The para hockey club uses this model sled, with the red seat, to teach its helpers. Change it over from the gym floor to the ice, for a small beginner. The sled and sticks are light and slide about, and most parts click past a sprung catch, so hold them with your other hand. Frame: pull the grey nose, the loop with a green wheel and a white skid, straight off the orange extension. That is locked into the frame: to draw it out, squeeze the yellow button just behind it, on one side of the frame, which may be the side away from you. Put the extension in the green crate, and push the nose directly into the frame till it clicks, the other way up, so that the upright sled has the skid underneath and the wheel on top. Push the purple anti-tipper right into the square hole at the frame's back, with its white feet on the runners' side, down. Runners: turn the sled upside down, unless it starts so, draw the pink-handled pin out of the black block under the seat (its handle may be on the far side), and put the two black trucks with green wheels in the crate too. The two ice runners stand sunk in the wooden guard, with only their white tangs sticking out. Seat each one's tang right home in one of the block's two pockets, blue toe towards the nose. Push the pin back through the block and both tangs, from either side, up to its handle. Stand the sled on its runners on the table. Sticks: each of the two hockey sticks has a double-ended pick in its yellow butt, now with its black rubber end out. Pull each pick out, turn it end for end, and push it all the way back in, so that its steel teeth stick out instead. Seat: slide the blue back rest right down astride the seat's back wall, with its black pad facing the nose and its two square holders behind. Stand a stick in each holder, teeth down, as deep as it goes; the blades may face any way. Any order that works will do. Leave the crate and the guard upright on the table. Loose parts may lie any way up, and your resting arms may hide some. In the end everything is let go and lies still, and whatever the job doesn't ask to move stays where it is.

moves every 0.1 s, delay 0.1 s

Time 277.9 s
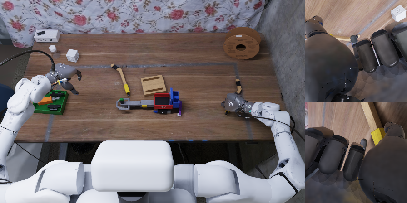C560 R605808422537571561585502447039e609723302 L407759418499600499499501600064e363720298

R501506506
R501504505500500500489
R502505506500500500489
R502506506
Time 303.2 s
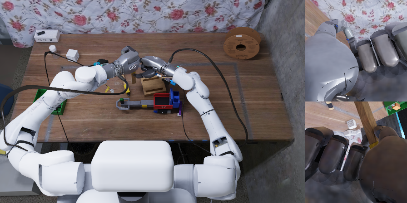C560 R474759437430570489525509404012e568749333 L469725439480526595595482525008e376723336

R495500503497499498490
R494501504497498498490
R493500506497498498490
R494500506496498498490
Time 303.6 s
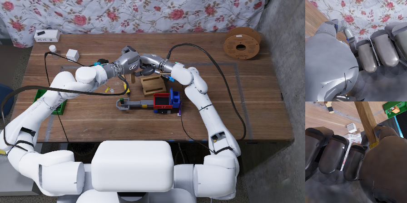C560 R473760439432572484527504404012e567747337 L469725439480525595595482525008e376723336

R494500506496498498490
R495499504
R497498501
R498499499
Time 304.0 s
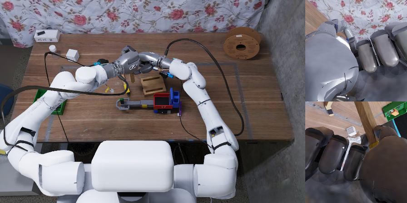C560 R471759440434573481528500404012e565745341 L469725439480525595595482525008e376723336

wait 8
L500503500
L501506500501501500493
L501506500
L500507499
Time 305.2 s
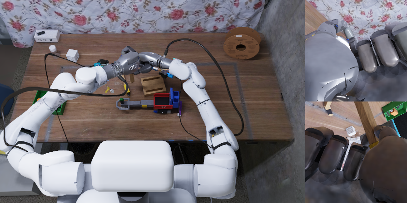C560 R471759440434573481528500404012e565745341 L470726440481524595596482524008e376723335

L500506500
L500507500
L500507500
L500508500
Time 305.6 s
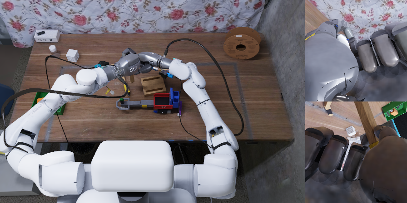C560 R471759440434573481528500404012e565745341 L470728439481524595596482523008e376724334

L499509500
L499507500
L499503501
hold
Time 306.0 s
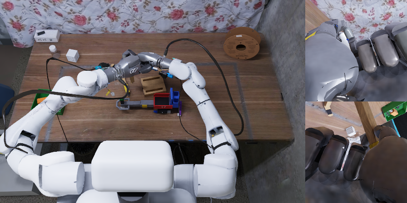C560 R471759440434573480528500404012e565745341 L470730439481524595596482523008e376725333

hold
hold
L499503501
L499506501
L499507500
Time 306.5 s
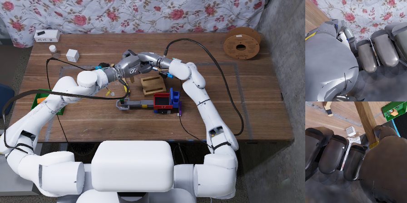C560 R471760440434573480528500404012e565745341 L470731440481524595596482523008e376725333

L499509500
L499511501
L499509501
L499508500
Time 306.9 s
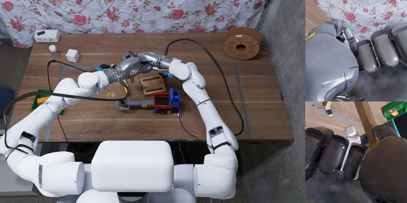C560 R471759440434573481528500404012e565745341 L470734440481524595596482523008e376726332

L499508500
L498508500
L498508501
L499508501
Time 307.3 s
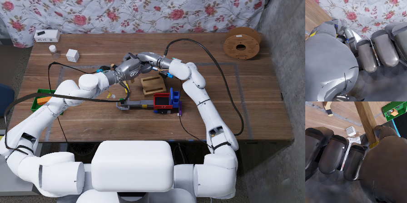C560 R471759440434573481528500404012e565745341 L470736440482524595596482523008e376727331

L499508501
L499507501
L499508501
L499506500
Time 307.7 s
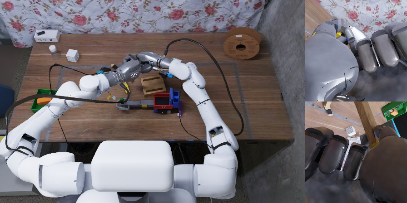C560 R471759440434573481528500404012e565745341 L470739440481524595596482523008e376728331

L499507500
L499508500
L499509500
L498511500
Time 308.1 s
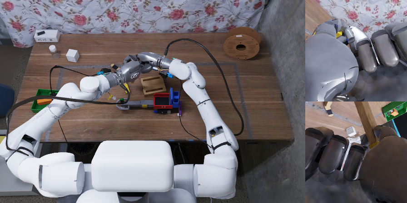C560 R471760440434573480528500404012e565745341 L470740440482523595596481523008e376728330

L498513500
R499499500 L498513500
R498498500 L497512500
R498497500 L497511499
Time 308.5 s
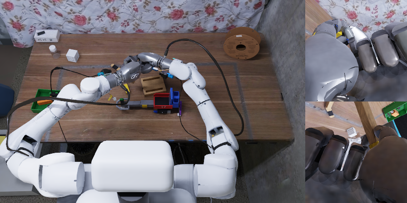C560 R472761440434573480528499404012e566745341 L471741440482523596595481523008e376729330

R498496500 L497510499
R498496500 L497510499
R498497500 L497510499
R498497500 L497510499
R498497500 L497510499
R498497500 L497510499
R512502504501501494490 L497505499
R526507508502501488490 L497500499
R523506508502502491490 L497500500
R530511512501504490490 L495502502500499501523
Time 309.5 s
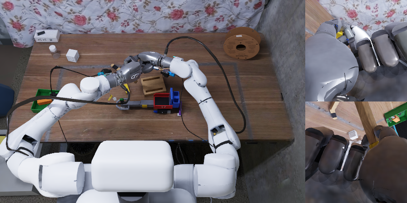C560 R475759440441579482530500405012e568743342 L471740439483524595596481522008e376728330

R540518515501505486490 L495504502499499501523
R541520516501505485490 L495503502499499501514
R540521513500505485490 L496500502
R541521512500505484490 L497499502
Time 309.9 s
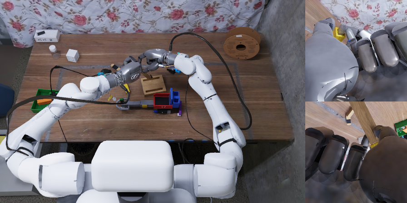C560 R486763445455588487526499404012e572740343 L470741440482525595596482523026e376728330

R536518510500504487490
R535518509501504487490 L502499489499500500500
R540522509501504484490 L504499478497500500500
R536519508500504486490 L506499476497501499500
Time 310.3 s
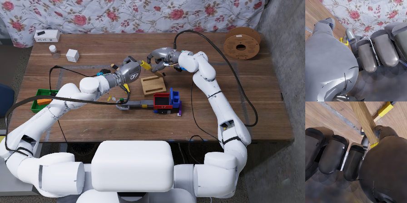C560 R499767448471595491523498403012e576736344 L470741436481527594595482524026e375728330

R536518507500504487490 L501510497493501499500
R538520505501504485490 L496523515488501498500
R538520504501504486490 L493523523488500498500
R535519502500504487490 L494521524489501498500
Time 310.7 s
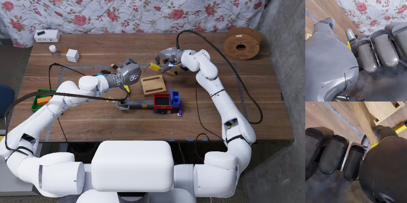C560 R510772451488599495520497402012e579734344 L469748438483540590595484526026e377727333

R537520501500504487490 L495523524488501498500
R538520501501504486490 L494525526487500498500
R527516500500504491490 L498514516493500499500
R526517498500504491490 L498515514493500499500
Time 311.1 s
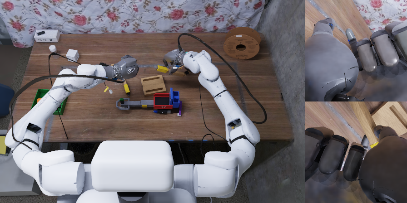C560 R519776451502600497517497402012e583732343 L466756447484553583595486528026e381726340

R533520496500504488490e512496493 L498525515490501498500
R539523495500504486490e513495492 L494531519488500498500
R528516497500503491490 L496519512492500499500
R527516496500504491490 L497520508493500499506
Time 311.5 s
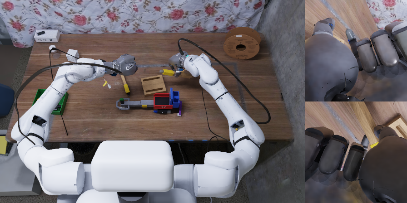C560 R528780450515599499515497401012e586732341 L464766453485564575595487529026e386725346

R534519494501504488490 L497528507491500499506
R538523491501504486490 L494536508489499499500
R528517494500504491490 L498522505493500499500
R527517492500504491490 L497522501494499500508
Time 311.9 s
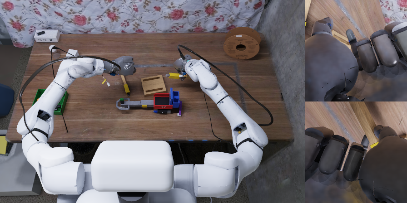C560 R537785448529596501513497401012e588732338 L462777455486573567595489531031e390724350

R534519491501504488490 L497529498492499499508
R538524487501504487490 L495538497491499500500
R528518491500503491490 L498524498494499500500
R528517490500504491490 L499523496495499500508
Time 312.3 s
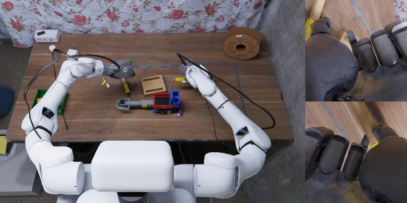C560 R546790445541591502510498401012e590732335 L460788455485579559594493534038e393725353

R534518489501504488490 L498528495494499499508
R538523486501504486490 L496537494492498500500
R527518490500503491490 L498524496495499500500
R528517489501503491490 L500519497496499499505
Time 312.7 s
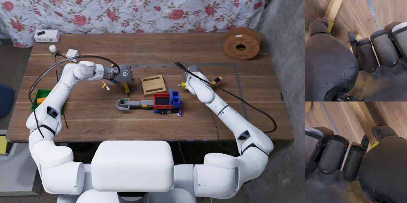C560 R554796441553585503508499400012e592733332 L458800453484584552593495536045e397725354

R536518488502504487490 L499522497495499499505
R539523484501504486490 L497527495494499500500
R535526485501504488490 L499516497496499500500
R535528487501504488490 L501504500
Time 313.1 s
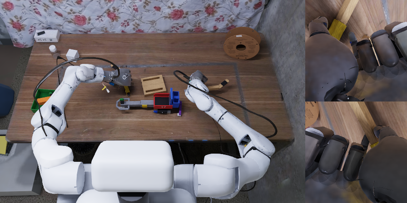C560 R565802438566575505505502400012e593735329 L456808451483587546592497538048e400726356

R526531490500503492490 L503499501
R516533493500503496490 L503499500
R511521495500502498524 L503500499
R509510495499502498524 L503500499
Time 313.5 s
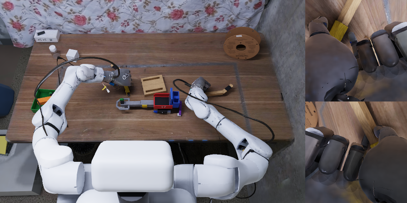C560 R570811437570571505504502400015e592737327 L456808452483587546592497538048e400726356

R509507495499502498516 L503500499
R509504496 L502500500
R510503497
R510503497
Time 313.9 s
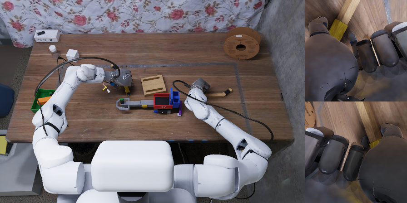C560 R570812436570571504504502400031e591738327 L457808452484587546593497538048e400726356

R508503497
R495490497
R483478497500500501500
R481478501
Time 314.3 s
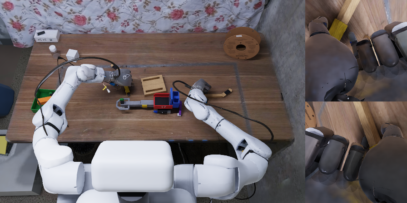C560 R568809434571570502502501400032e592737326 L457808452484587546592497538048e400726356

R489474498501500507505
R492469493500501511505
R496469495500501509500
R499470494500500511506
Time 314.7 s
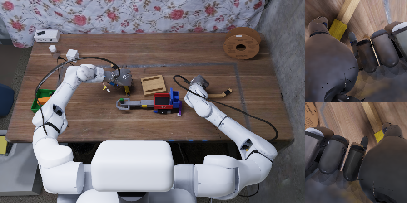C560 R564798432562578502502501400035e597733325 L457808452484587546592497538048e401726356

R501468490500500515506
R505472493501501511500e521476488
R504471493500501511506e520474488
R501469489499500515505
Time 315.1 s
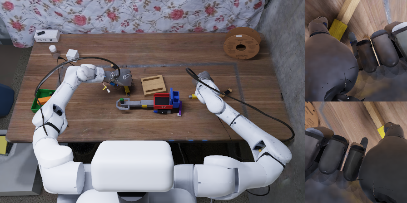C560 R563788428546589500502499400043e604724320 L457808452484587546592497538048e401726356

R504471494501501511500
R505472493501501511506
R501470489499500515506
R506473494500501510500e508486482
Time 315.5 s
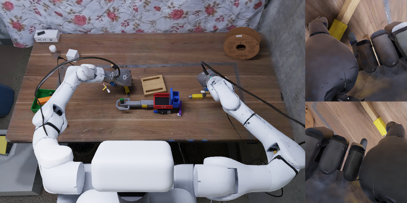C560 R563777424527596499501499400049e610715313 L457808452484587546592497538048e401726356

R505475495501501509506e504495482
R500479491500500511506
R504477494500500509500
R504481496500501507500e499509488
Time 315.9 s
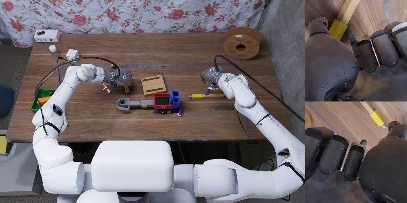C560 R564767421514599500501499400054e613711307 L457808452484587546592497538048e401726356

R503486496500501506500e495522490
R500489497500501506500
R501490499500500505500
R501491499500500504500e495516496
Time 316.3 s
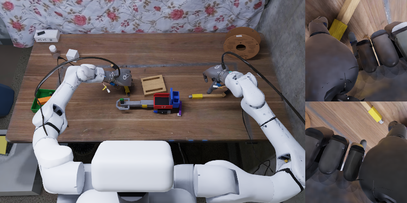C560 R564763420507600499501499400054e612715303 L457808452484587546592497538049e401726356

R502492498500501504500e494520496
R500492499501501504500
R501491499501500504500
R500495499
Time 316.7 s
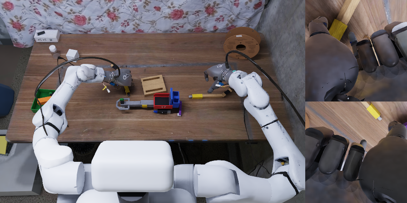C560 R564760419501600499501499400054e611719302 L457808452484587546592497538049e401726356

R501498500
hold
hold
hold
L500503505501501500490
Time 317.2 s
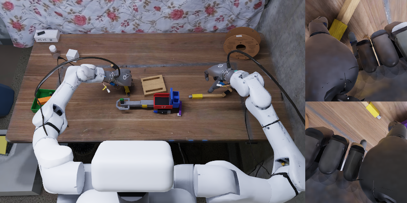C560 R564759419501600499501499400054e611719302 L457808452484587546592497538049e401726357

L500506509502501500490
L500504506
L501504506500500500487
L501505508500500499487
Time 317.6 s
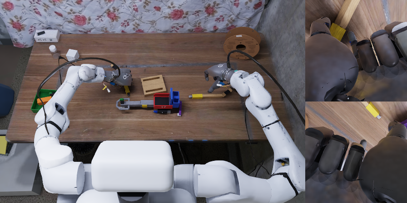C560 R564759419500600499501499400054e611719302 L457810455484586548593496537032e404725358

L500505507
L499504506
L499504505
L500505504
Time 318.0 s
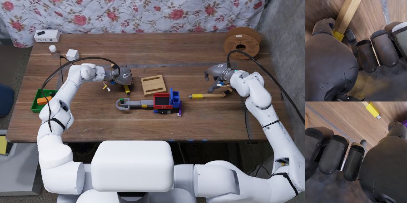C560 R564759419500600499501499400054e611719302 L457811457485587548593495537027e407724361

L499505503501500500500
L499504501501500500472
L499504500500500500472
L499504498499500500488
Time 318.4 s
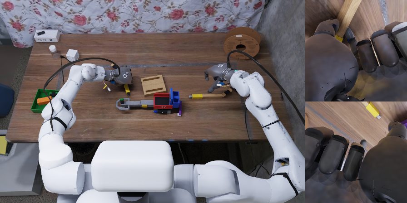C560 R564759419500600499501499400054e611719302 L457812459486586549593494537014e409723362

L499504498499500501488
L499504498499500501488
L499504497
L499504497
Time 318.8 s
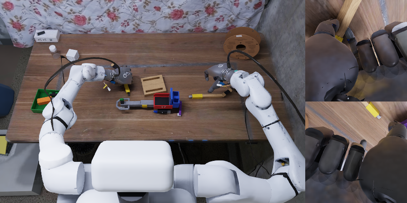C560 R564759419500600499501499400054e611719302 L457812459486586549593495537014e410723362

L499503497
L499503497
L499503497
L499503497
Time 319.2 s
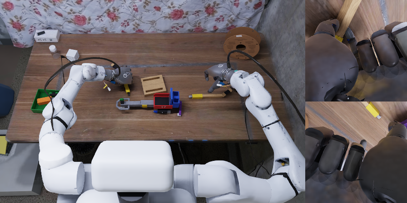C560 R564759419500600499501499400054e611720301 L458812459485586549593495537014e408723362

L499503498
R492496495502496503500 L500488496
R483492491505492505500 L500473495499500499490
R487494493504494504500 L501474500
R485493492504493504500 L506471499501502496490
R479490489505490506500 L510468490499502494490
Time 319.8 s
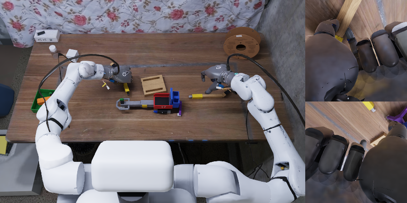C560 R558757416494600504511505401054e610722298 L458805455487588547593495536014e403723360

R481492490504491506500 L508469492500502494490
R484493491504492506500 L509472489500502492490
R483492491505492506500 L513473482498503490490
R481491490505491506500 L514473480498503490490
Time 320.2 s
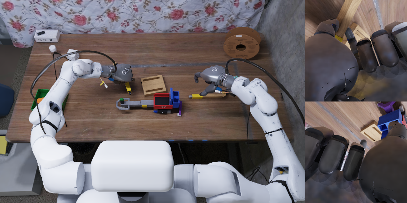C560 R550753411484598510524513404054e609725295 L463795448499590544593485533014e397723357

R481491490505491506500 L514472481498503490490
R481491490505491506500 L514472480498504490490
R481492490505491506500 L514473480498504490490
R480492490505491506500 L514473480497503490490
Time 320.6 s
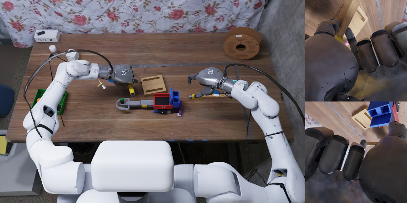C560 R542749407474596514535523409054e607728294 L469785439513591540592474529014e393724353

R480492490505491506500 L514472480497503489490
R480492490505490506500 L513473481498503490490
R480492490505490506500 L513473480498503490490
R479492490505491506500 L514473479498503490490e489498492
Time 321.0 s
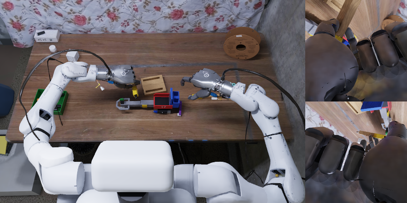C560 R534746403464592517545533417054e606730295 L475776430528590534589462526014e389725349

R479491490505491506500 L513474480498503490490e489497493
R479492490505490506500 L512477480498503491490
R480492490505490506500 L514475479497503490490
R480492490504491506500 L514474479497504490490
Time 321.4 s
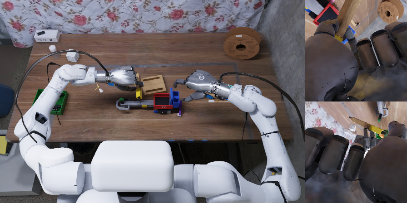C560 R525742398454587518552543426054e605732298 L481766420542586528584451525014e386726346

R479492491505491506500 L514474479498504490490
R479492490505490506500 L514473479498503489490
R479493490505490506500 L514473479497503489490
R476490489506489507500 L514474479497503490490e493500493
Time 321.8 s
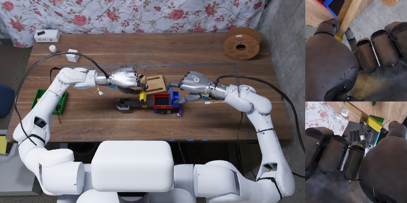C560 R517738394444581517558553438054e602735302 L487757411556580521577440523014e385728343

R471489486507487508500 L514474479498503490490e493499493
R481493492504492505500 L508485488500502494490
R483494493503493504496 L502494497
R481492491505491505500 L500496502
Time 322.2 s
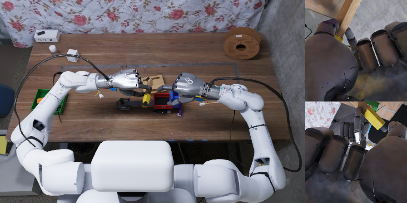C560 R509735389435575514560562449054e598739308 L491751405563576517572434522014e384728341

R480493490505490506500 L500496502
R489496496503495503500e499498510 L500496502
R490501499501498501500e502496505 L500495503
R490506499501498500500 L500496502
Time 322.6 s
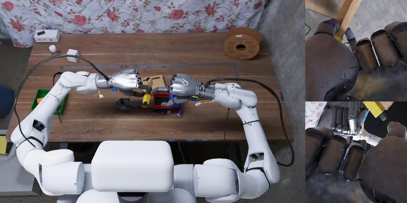C560 R503733387430570512561568458053e595741313 L491751405563575517572434522014e384728341

R488507498 L500496502
R490504499501498501500 L500497501
R492503500e501497504
R493503500e504495503
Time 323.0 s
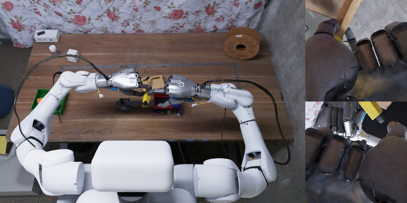C560 R499734386428569511560569460053e594741314 L491750405564575518572434522014e384728341

R493506500500499500500
R492505499 Le497495501
R494503499 Le497495501
R498500499e505494502 L500502499
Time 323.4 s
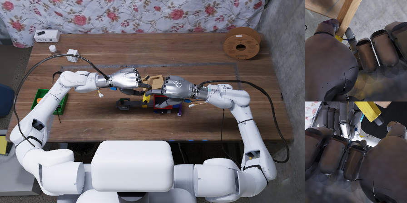C560 R497736386428569510561569461053e594741315 L491750405564575518572434522014e383727342

R499500500e506493502
R500502500
hold
hold
